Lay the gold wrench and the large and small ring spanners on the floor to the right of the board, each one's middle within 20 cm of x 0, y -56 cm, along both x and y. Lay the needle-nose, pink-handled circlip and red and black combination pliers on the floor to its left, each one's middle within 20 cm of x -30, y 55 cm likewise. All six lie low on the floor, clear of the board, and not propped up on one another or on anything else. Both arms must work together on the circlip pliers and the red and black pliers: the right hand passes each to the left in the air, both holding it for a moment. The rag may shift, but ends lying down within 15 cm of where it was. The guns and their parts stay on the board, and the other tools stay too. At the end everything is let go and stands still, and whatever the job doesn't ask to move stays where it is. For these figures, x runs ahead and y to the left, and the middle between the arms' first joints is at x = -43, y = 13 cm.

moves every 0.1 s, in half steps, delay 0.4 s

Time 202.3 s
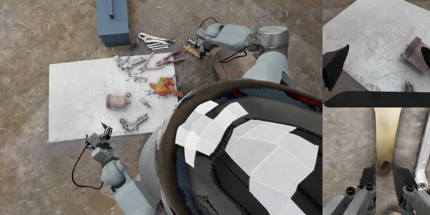C580 R569803387498600502560500580020e604661335 L416739265448560561576498565093e514681150

hold
hold
hold
hold
hold
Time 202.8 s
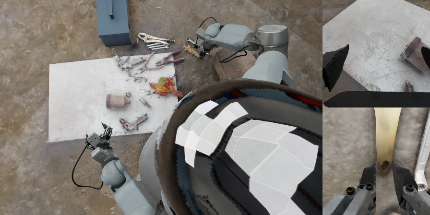C580 R569803387497600502560500580020e604660335 L416739265448560561576498565093e514681150

R501500501500500500514
R501500501500500500513
R500500500500500500511
hold
hold
hold
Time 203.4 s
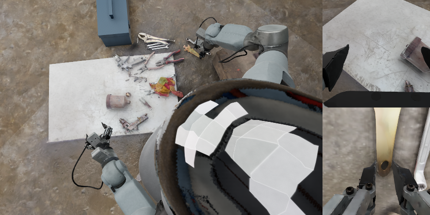C580 R569803388497600502560500580027e604660336 L416739265448560561576498565093e514681150

hold
R501478499
R500456497
R490440498
R476438493
R451454487503488509500e517456517
R441472482504478513500
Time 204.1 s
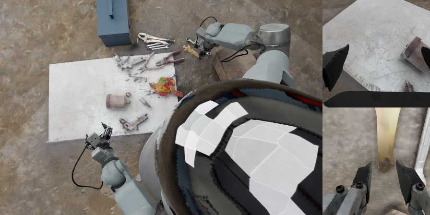C580 R569800388497600502560500580031e606658336 L416739265448560561576498565093e514681150

R435488477503478511500
R429496480503482511500
R427500480501482513500
R428500478501482513500e481500513
R431500481503482511500e480500514
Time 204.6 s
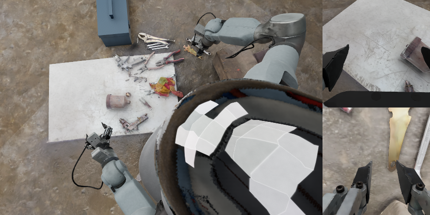C580 R558789385491600504551502586031e611649339 L416739265448560561576498565093e514681150

R434498481503482509500
R431500481501482510500
R427500480503482511500
R431500481503482511500
R429500480503482511500
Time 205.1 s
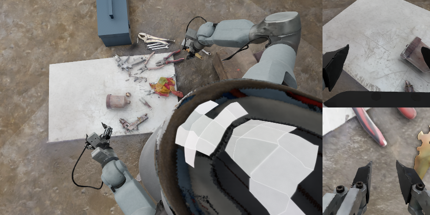C580 R542789381481598504538504592031e608650341 L416739265448560561576498565093e514681150

R429500482503482511500
R431500481503482511500
R432500482503484511500
R432500482503484511500
R432500482503482511500e469510508
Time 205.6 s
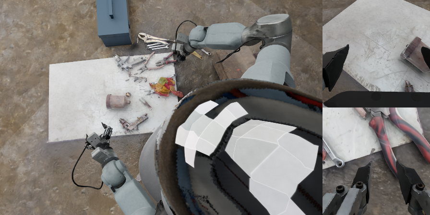C580 R522789376470595502520504598031e602654341 L416739265448560561576498565093e514681150

R434500484504482510500e467510507
R463500491501490504500
R468500490500492506496
R463500494503490506500
R459500490503490506500
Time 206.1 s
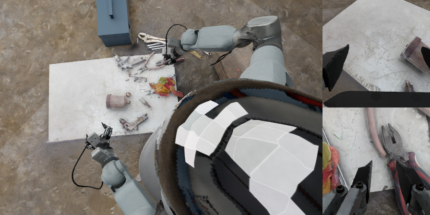C580 R505789371460592499504502600031e596658342 L416739265448560561576498565093e514681150

R472500491501494504500
R482502496500494503500
R482500496500494503500
R480500497501496504500
R483500497501496501500
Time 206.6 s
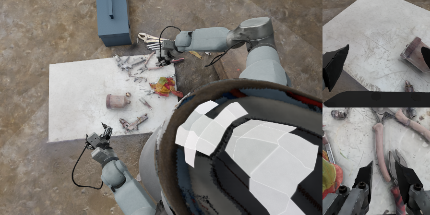C580 R497788369456590497497501600028e591660343 L416739265448560561576498565093e514681150

R486502497501496501500
R483500497500496503500
R486500494500496503500
R487500498
R494500500
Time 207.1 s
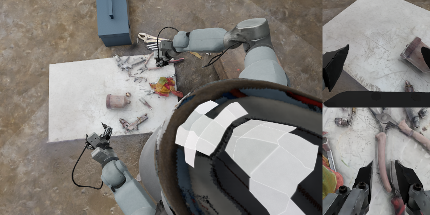C580 R492788368454589496492501600028e589661343 L416739265448560561576498565093e514681150

hold
hold
hold
R496518499
R492536497500502500500
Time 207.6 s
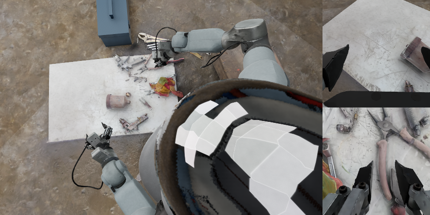C580 R490788367453588495491501600028e586663342 L416739265448560561576498565093e514681150

R493542496500504500500
R497536500
R503532500
R501522499500502497500
R501518499
R500516500
R499516501
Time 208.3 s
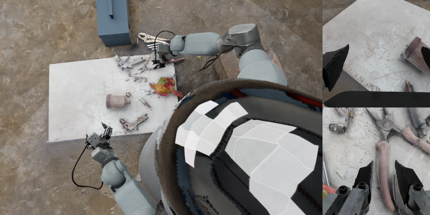C580 R488796367452588496492500600028e582666340 L416739265448560561576498565093e514681150

R497516500
R499516499
R500514500
R499508501500500500472
R499502501500500500472
